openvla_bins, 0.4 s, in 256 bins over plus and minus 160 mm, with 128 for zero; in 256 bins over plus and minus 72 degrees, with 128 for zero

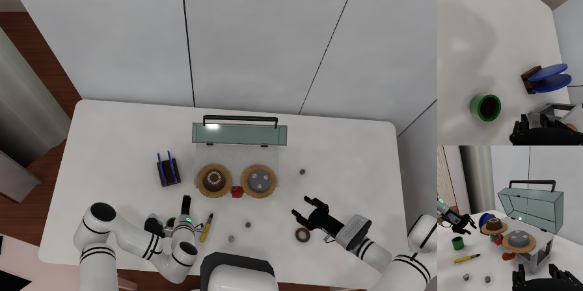R 249 183 1156, -64 -42 64, 71 -65 28, 50. L -104 182 1217, -5 -26 96, 18 -95 -24, 29. Camera 1284, 1 -39 -92

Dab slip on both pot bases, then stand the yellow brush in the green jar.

128 128 128 128 128 128 203 155 162 131 112 143 63 117
